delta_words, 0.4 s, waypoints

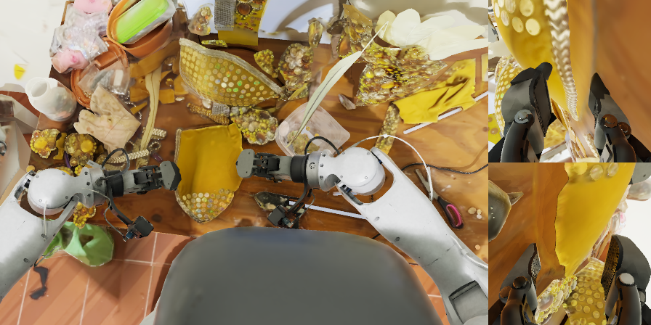R 5 903 175, -88 46 11, -45 -89 5, 61. L -157 919 157, 87 46 19, -45 89 -8, 31. Camera 944, 0 98 20, 100 0 0

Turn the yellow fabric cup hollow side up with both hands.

R left 18 down 2 away 2 tipnear 1 close 1 L left 4 down 6 near 2 tipnear 1 tipleft 1 close 1
